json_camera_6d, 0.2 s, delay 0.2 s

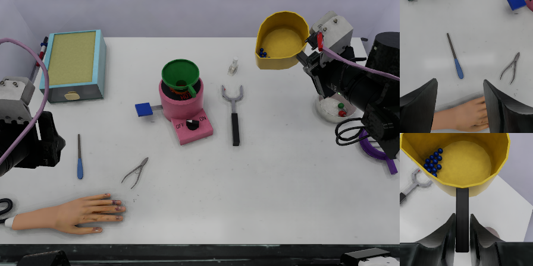R 232 -142 608, -38 -59 71, 77 -63 -10, 14. L -307 14 579, 5 -41 91, 100 7 -3, 54. Camera 727, 1 -51 -86
{"right": {"position": [0.232, -0.142, 0.608], "rotation": [-0.506, -0.509, -0.696, 0.773, -0.626, -0.104], "gripper": 0.014}, "left": {"position": [-0.307, 0.014, 0.579], "rotation": [0.054, -0.910, -0.411, 0.997, 0.071, -0.028], "gripper": 0.054}}

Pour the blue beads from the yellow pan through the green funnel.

{"right": {"position": [0.187, -0.167, 0.618], "rotation": [-0.630, -0.324, -0.706, 0.607, -0.773, -0.187], "gripper": 0.000}, "left": {"position": [-0.307, 0.014, 0.579], "rotation": [0.053, -0.911, -0.409, 0.997, 0.072, -0.030], "gripper": 0.055}}
